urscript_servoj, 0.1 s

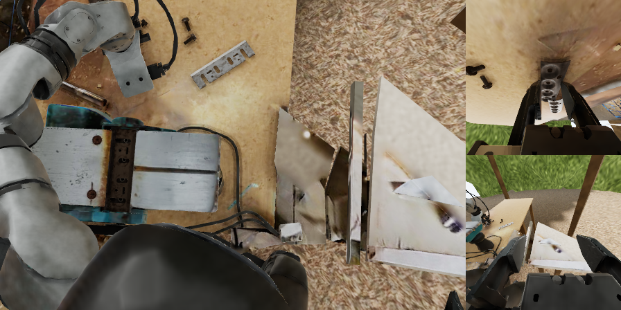R joints 16 -16 -72 -40 24 48 81, 167 -275 231, 88 40 -26, 40 -91 -4, 80. L joints -53 63 -60 37 46 -30 -46, 305 307 14, 19 19 -96, -72 70 -1, 30. Camera 108 10 761, 14 7 -99, 45 -89 0
servoj([0.2759, -0.2740, -1.2512, -0.6963, 0.4149, 0.8347, 1.4148]) # right
rq_move(0) # right
servoj([-0.9251, 1.0962, -1.0408, 0.6450, 0.7963, -0.5154, -0.8001]) # left
rq_move(159) # left

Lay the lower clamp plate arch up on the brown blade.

servoj([-1.0040, 1.0668, -1.0513, 0.8165, 0.7564, -0.6949, -0.7860]) # left
rq_move(254) # left
